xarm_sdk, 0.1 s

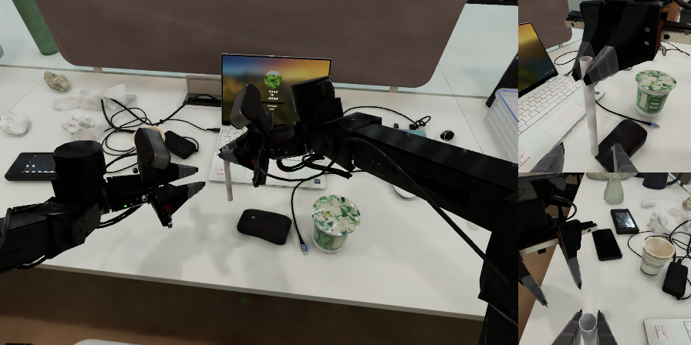R 362 87 217, 2 94 -35, 100 -3 -1, 11. L 326 139 184, 53 -82 -21, -84 -54 0, 36. Camera -34 -14 619, 66 7 -75, 10 -99 0
right.set_servo_cartesian([362.1, 87.1, 217.1, -178.1, -69.3, 86.7])
right.set_gripper_position(103)
left.set_servo_cartesian([325.6, 139.0, 183.7, -180.0, -77.7, -57.3])
left.set_gripper_position(350)

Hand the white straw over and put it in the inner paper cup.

right.set_servo_cartesian([362.2, 87.1, 217.0, -178.2, -69.4, 86.8])
right.set_gripper_position(0)
left.set_servo_cartesian([339.3, 121.5, 182.7, -180.0, -77.7, -56.8])
left.set_gripper_position(276)
